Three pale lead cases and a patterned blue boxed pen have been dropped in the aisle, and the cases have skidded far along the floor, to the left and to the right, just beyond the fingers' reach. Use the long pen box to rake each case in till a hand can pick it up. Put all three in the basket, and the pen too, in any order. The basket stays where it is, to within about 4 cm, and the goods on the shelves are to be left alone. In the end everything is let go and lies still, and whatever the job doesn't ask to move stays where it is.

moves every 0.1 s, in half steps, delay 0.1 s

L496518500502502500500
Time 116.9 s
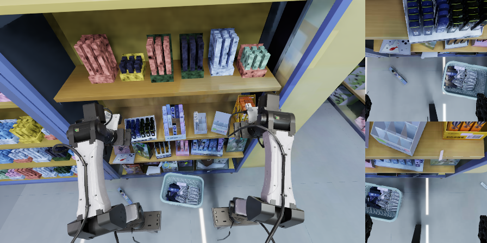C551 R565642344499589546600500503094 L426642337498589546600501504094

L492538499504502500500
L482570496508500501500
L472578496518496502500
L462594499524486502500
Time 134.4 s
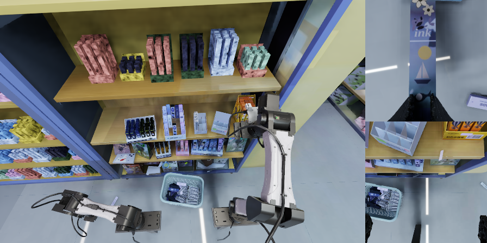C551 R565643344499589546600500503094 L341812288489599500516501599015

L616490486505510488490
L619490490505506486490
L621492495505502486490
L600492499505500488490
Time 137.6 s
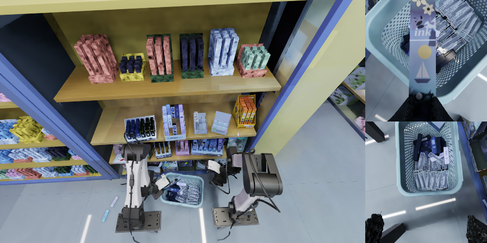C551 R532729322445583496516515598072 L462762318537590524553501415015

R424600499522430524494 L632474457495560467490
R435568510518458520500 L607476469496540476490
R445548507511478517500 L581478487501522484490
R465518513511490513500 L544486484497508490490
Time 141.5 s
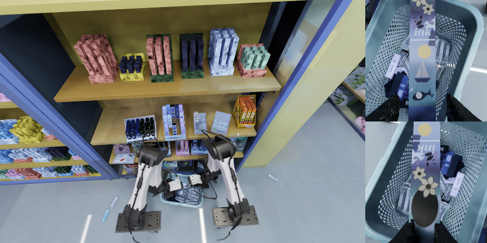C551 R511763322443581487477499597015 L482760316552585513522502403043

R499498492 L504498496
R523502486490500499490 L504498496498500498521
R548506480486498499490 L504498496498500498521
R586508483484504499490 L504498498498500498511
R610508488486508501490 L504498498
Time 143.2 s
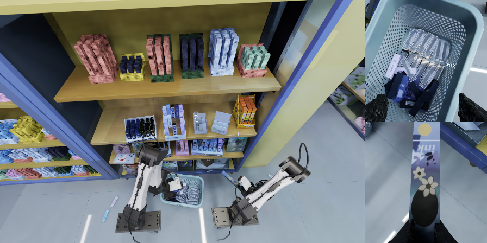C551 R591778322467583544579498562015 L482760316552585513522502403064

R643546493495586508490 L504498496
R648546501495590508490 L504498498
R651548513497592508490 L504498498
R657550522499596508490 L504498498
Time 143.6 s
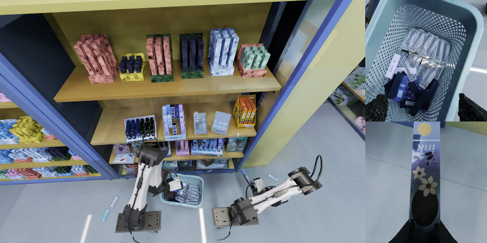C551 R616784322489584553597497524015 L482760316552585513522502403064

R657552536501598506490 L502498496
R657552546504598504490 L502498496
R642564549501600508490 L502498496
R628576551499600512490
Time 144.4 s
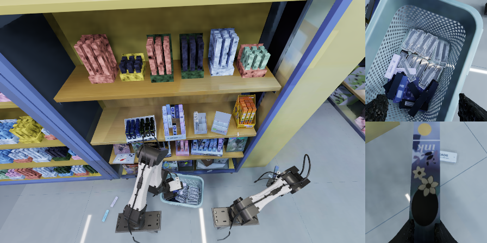C551 R661803339532583546584498446015 L482760316552584513522501403064

R508540497497520510490
R506512497497510506490
R502502496500506504490
R506498499
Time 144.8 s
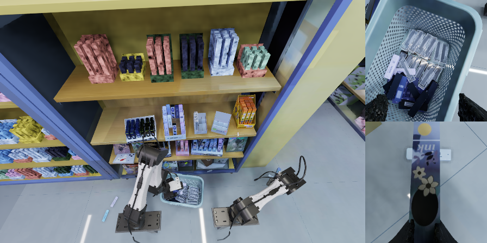C551 R664808340533584543579500439015 L482760316552584513523501403064

R508498501
R508498501
R508496501
R508496501
R510496501
R510496501
R510496501
R510496501
R510496501
R510496501
R510496501
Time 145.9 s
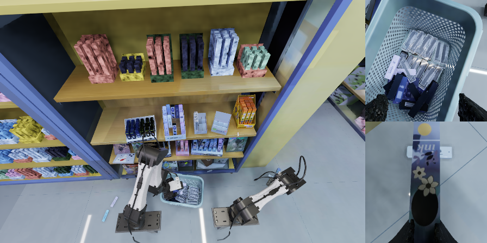C551 R664808340532585542578502438015 L482760316552584513523501403064

R508498501
R504498498
hold
hold
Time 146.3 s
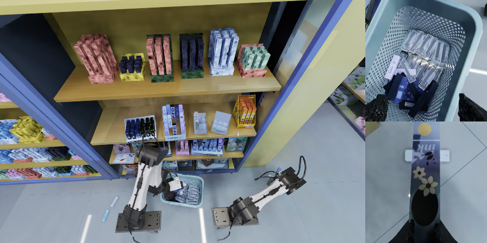C551 R665808340533584542578501437015 L482760316552584513523501403064

hold
R491522493490498505490 L500500500
R481542486481496512490
R477554484474496520490
R464566477467494527490
R446576469461492533490
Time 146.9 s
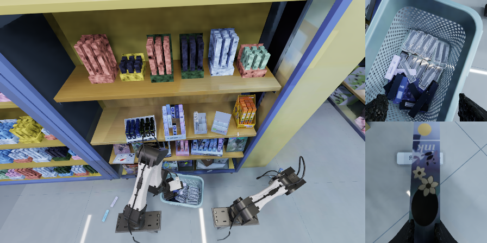C551 R668809341532587538577500436015 L482760316552584513523501403064

R439578464459492537490
R437570462461492535490
R437564460463492533490
R451528466476496522490
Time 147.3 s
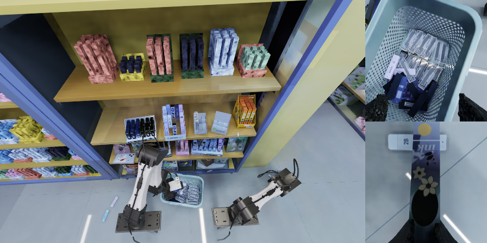C551 R668815340522594526577499436015 L482760316552584513523501403064

R468496473487502511490
R454490456489506507490
R453482446492508505490
R446484435492510503490
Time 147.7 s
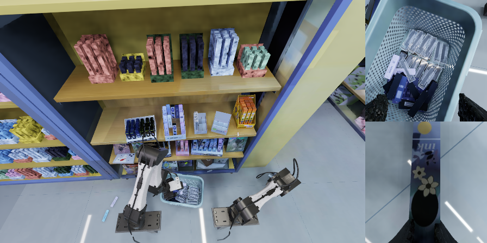C551 R660817335515597519577501436015 L482760316552584513523501403064

R440486432494512501490
R438486428494512499490
R440486428494514499490
R444484429494508497490
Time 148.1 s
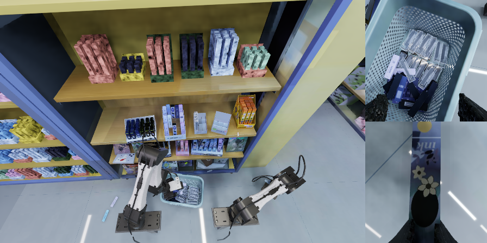C551 R647816324511598514574501432015 L482760316552584513523501403064

R446484425494500497490
R447482421494498497490 L484506497500500498500
R451482421494496497490 L466514493498502496500
R450482425492494499490 L433528484492496499500
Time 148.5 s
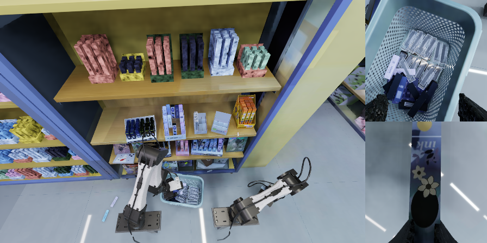C551 R634816312508599511571502429015 L482760317553584513523501403064

R452480430492494499490 L402544467485494507500
R461482442494492497490 L373560463482488517500
R472482453496492498490 L357566463484484523500
R488464473498492496490 L353568463484482523500
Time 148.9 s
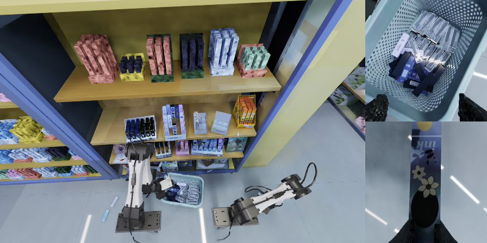C551 R625815301506600508570501429015 L465764318549585517536498407064

R503442488499492494490 L353568457482484524500
R500406502499488494490 L358568451478486524500
R497382512499482494490 L362568446474486522500
R456370520494464495490 L369568440470486517500
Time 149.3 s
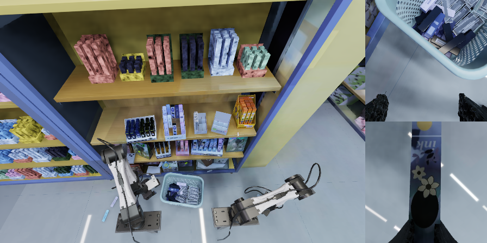C551 R622806298505600507571501430015 L439773321536590524554501416064

R417372529492446497490 L375570435467484513500
R377388533488430499490 L384568432465482511500
R359402532488422499490 L390568430463482509500
R361414532490424495490 L394570426459476504506
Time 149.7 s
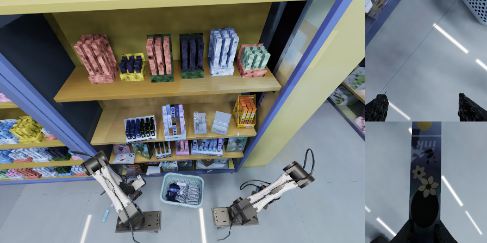C551 R608786303505600505586498450015 L412781321521595525568504426064

R366416536497426492490 L398574427458472502506
R370420543503428488490 L398580431458470500505
R372422545509428487490 L404584429458470498500
R370430543513434489490 L412592428458468496500
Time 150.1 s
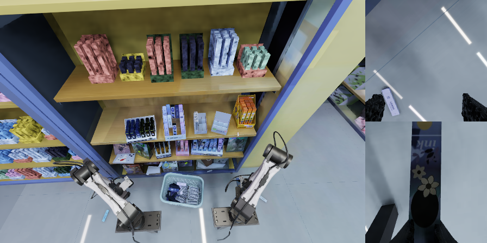C551 R584773309505600504600496492015 L387790319510598519579504439070

R370436537515440491490 L418598427458466494500
R369448525517446493490 L430610426457464492500
R370456515516450495490 L438620426457464492500
R370468499516454497490 L466626429461470489500
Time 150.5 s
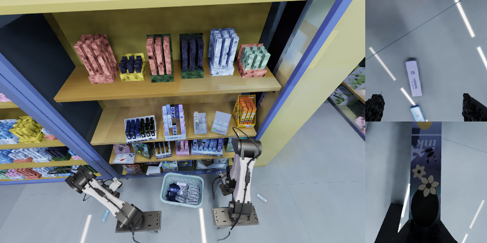C551 R560763316504599514594491534015 L363803318501599511588504453071

R372474491516456499490 L494628429463476487500
R371496483510454499490 L528616430469484483500
R369514478507450495490 L550604434474490482500
R368538494505444492490 L558588437477494482500
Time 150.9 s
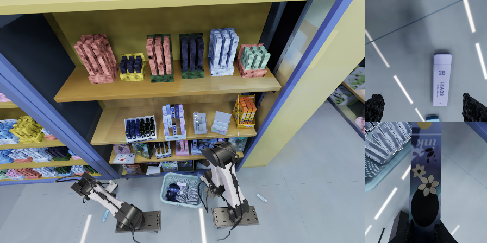C551 R536761315498598521576488564015 L353819316499600503593502463071

R371560507505438490490 L551576444479494486500
R394590513499436490490 L529548466488498495500
R412608514495430488490 L507522485496502502500
R436626522493432485490 L507514485
